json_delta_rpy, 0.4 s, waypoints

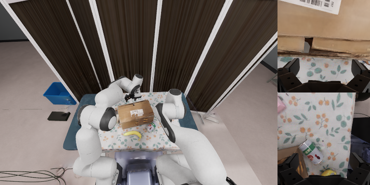R 323 -245 313, -1 0 -100, -100 -2 1, 85. L 579 60 225, -5 28 -96, -36 89 28, 85. Camera -105 -25 1141, 66 0 -76, -2 -100 -2

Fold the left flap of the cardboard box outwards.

{"left": {"position": {"x": -21.9, "y": 0.9, "z": -6.7}, "rotation": {"roll": 4.7, "pitch": 5.1, "yaw": -7.5}}}
